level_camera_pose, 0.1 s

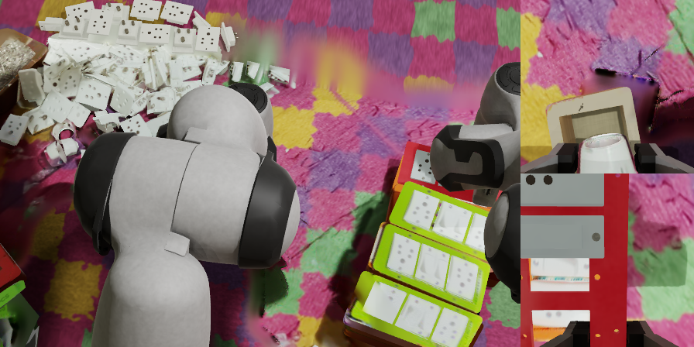R 404 1233 582, 9 100 -3, 28 0 96, 24. L -23 1243 556, 0 100 -1, 16 -2 -99, 41. Camera 1318, 0 91 42, 100 0 0
R601808396509600497528500596024 L494811389500600499516498401041

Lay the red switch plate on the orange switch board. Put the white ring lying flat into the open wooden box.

R601811396509600497526500596017 L496815392500600499514499401034
